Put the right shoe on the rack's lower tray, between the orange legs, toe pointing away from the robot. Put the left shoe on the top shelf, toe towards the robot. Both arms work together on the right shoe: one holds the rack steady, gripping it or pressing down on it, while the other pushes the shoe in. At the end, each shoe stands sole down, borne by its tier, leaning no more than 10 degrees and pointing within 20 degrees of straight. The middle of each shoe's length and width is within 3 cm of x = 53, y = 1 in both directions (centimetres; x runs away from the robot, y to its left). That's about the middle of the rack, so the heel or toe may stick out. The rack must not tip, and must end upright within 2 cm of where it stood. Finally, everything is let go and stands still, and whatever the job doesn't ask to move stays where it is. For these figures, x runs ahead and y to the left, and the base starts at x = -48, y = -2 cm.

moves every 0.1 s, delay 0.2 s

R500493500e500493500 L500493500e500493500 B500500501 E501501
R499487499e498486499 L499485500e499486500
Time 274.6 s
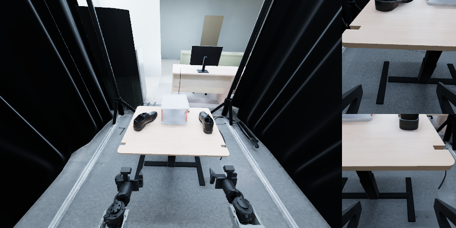C537 R573658328498537593600500502089e570646170 L451659325498537593600499503088e459645166 E500536

R499481499e498480499 L499479500e499480500
R499479499e499478499 L500477500e499478500
R500478499e499477499 L500476500e500478500
R500478500e499477499 L500477500e500478500
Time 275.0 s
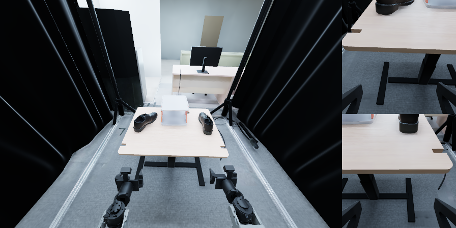C538 R573658329498537593600500503089e572646170 L451658324497537593600499504088e461645165 E500536

R500478500e500477500 L500477500e500477500
R500478499e500477499 L500477500e500478500
R500479499e500477499 L500477500e500478500
R500479499e499477499 L500478500e500478500
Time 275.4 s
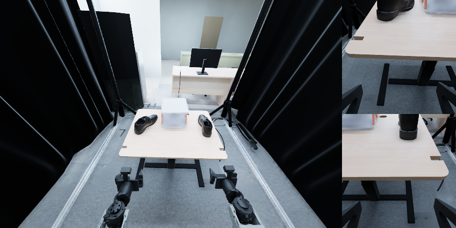C537 R575657329498537593600500502089e572646171 L453658326497537593600499503088e462645166 E500536

R500478500e499477500 L500478500e499477500
R500478500e500477500 L500477501e499478501
R500478500e500477500 L500477500e500478500
R500479499e500477499 L499477500e500478500
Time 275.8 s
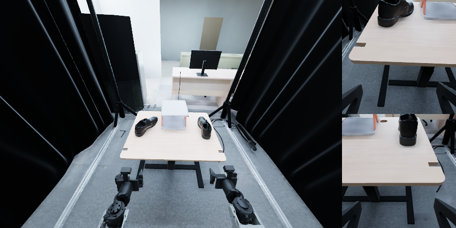C538 R576660329499537593600500502089e573648170 L455660325498537593600499503088e463647166 E500536

R500479499e499477499 L500477500e500478500
R500479499e499477499 L500477500e500478500
R500479500e500477500 L500478500e500478500
R500478500e500477500 L500478500e500477500
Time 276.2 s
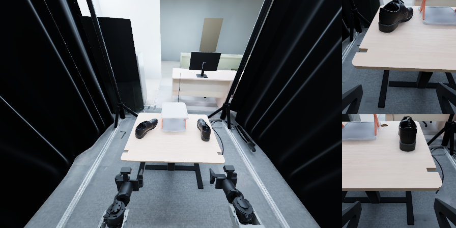C537 R573658329498537593600500502089e572647171 L452659325497537593600499503088e461646166 E500536

R500478500e500477500 L500477500e500477500
R500478499e499477499 L500477500e500478500
R500479499e499477499 L500477500e500478500
R500479499e500477499 L500477500e500478500
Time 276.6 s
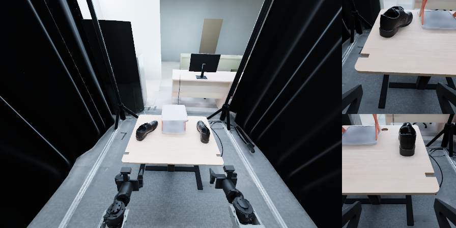C537 R576659329499537593600500501089e572647170 L454659326498537593600499502088e461646167 E500536

R500478500e500477500 L500478500e500478500
R500478500e500477500 L500478500e500478500
R500479500e499477499 L500478500e500478500
R500479499e499477499 L500478500e500478500
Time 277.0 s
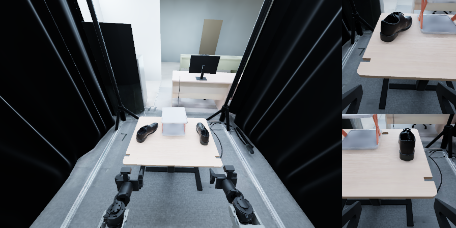C537 R574658330498537593600500502089e572646171 L452659326497537593600499503088e461646167 E500536

R500478499e500477499 L500478500e500478500
R500478499e500477499 L500477500e500478500
R500478500e500477500 L500477500e500477500
R500478500e499477500 L500478500e500477500
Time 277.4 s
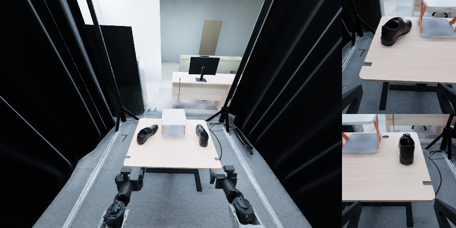C537 R574659329499537593600500501089e571647170 L452660325498537593600499503088e460647166 E500536

R500479499e499477499 L500478500e500478500
R500479499e500478499 L500477500e500478500
R500479499e500478499 L500478500e500478500
R500478500e500477500 L500478500e500477500
